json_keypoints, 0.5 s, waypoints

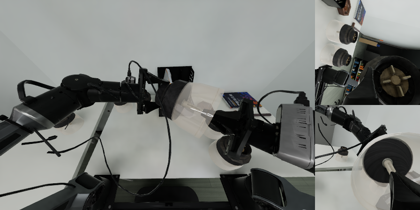R 142 -82 354, 54 84 2, 79 -51 34, 0. L 229 30 350, 23 -94 -27, 29 -19 94, 73. Camera 1 40 539, 68 3 -73, 0 -100 -3
{"right": {"points": [76.9, -183.5, 352.1, 133.6, -77.3, 351.1, 149.4, -87.5, 357.9]}, "left": {"points": [200.6, 141.9, 381.8, 242.3, 20.7, 393.6, 214.9, 38.5, 306.4]}}

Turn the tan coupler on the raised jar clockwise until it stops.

{"right": {"points": [78.4, -180.8, 347.4, 149.8, -84.1, 341.1, 137.4, -76.1, 354.5]}, "left": {"points": [194.4, 135.7, 379.5, 226.3, 13.7, 383.0, 202.6, 30.1, 311.0]}}
